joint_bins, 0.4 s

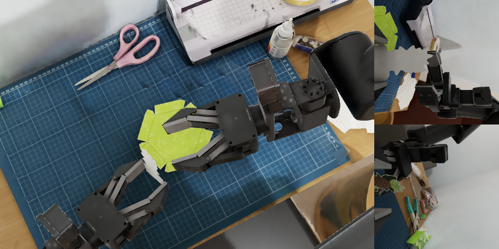R joints -81 -47 148 -113 -62 -47 -5, 278 -5 193, 25 96 -14, 93 -28 -26, 55. L joints -53 61 -120 -105 53 -40 -10, 260 52 139, 25 -96 -14, -93 -28 24, 50. Camera 172 37 836, 19 -11 -98, -51 -86 0

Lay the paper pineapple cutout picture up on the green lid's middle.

133 132 124 144 140 116 139 134 127 121 131 142 122 117 114 93
